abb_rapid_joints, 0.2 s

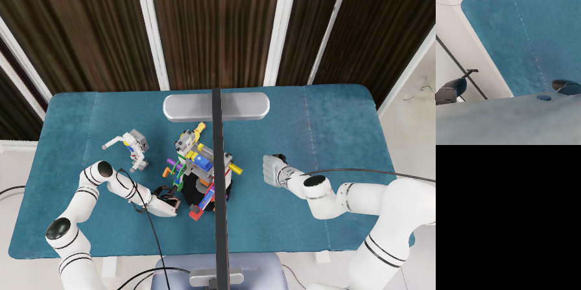R joints 83 -33 12 -123 -127 -25 16, 393 -251 257, 9 -70 -71, 46 66 -60, 102, tips -15 70 143, -23 159 148, -24 69 86, -40 74 74, -55 78 62. L joints -52 -94 -64 -40 66 -77 200, 435 141 80, 79 -35 -50, -61 -37 -70, 15, tips -13 98 114, 3 116 148, 10 72 83, 28 75 80, 45 79 71. Camera -43 0 1238, 49 -2 -87, -6 -100 -1
T_ROB_R: MoveAbsJ [83.1,-33.1,11.7,-123.2,-127.4,-25.5,16.1], vmax, fine, tool0;
T_ROB_R: g_MoveTo 101.9;
T_ROB_R: Set_thumb [-14.9,69.9,142.8];
T_ROB_R: Set_index [-23.1,158.9,147.6];
T_ROB_R: Set_middle [-23.9,68.8,85.9];
T_ROB_R: Set_ring [-39.5,74.4,73.5];
T_ROB_R: Set_little [-55.4,77.6,62.1];
T_ROB_L: MoveAbsJ [-52.1,-94.4,-64.4,-39.7,65.5,-77.5,200.1], vmax, fine, tool0;
T_ROB_L: g_MoveTo 14.9;
T_ROB_L: Set_thumb [-13.2,97.9,113.9];
T_ROB_L: Set_index [2.9,115.7,148.5];
T_ROB_L: Set_middle [10.2,72.4,83.3];
T_ROB_L: Set_ring [28.4,75.3,79.8];
T_ROB_L: Set_little [45.0,79.3,70.7];

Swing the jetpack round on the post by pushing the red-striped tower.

T_ROB_R: g_MoveTo 105.9;
T_ROB_R: Set_thumb [-14.9,70.4,142.6];
T_ROB_R: Set_index [-23.1,158.8,147.6];
T_ROB_L: MoveAbsJ [-49.9,-90.4,-59.7,-56.3,72.8,-68.6,191.9], vmax, fine, tool0;
T_ROB_L: g_MoveTo 0.0;
T_ROB_L: Set_thumb [-13.1,97.8,114.3];
T_ROB_L: Set_index [2.9,115.3,148.3];
